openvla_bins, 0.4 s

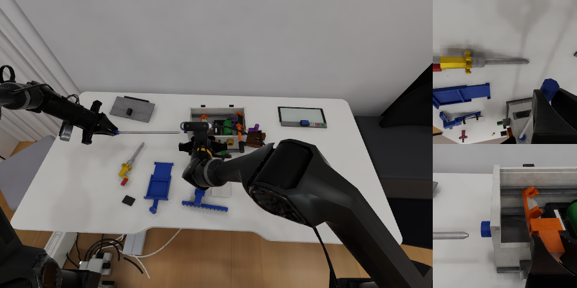R -39 -26 702, 1 -46 89, 100 -1 -2, 20. L -347 -43 708, 49 35 80, 1 -91 40, 14. Camera 684, 0 -54 -84

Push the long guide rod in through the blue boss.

128 128 128 128 128 128 0 132 128 128 128 128 128 0
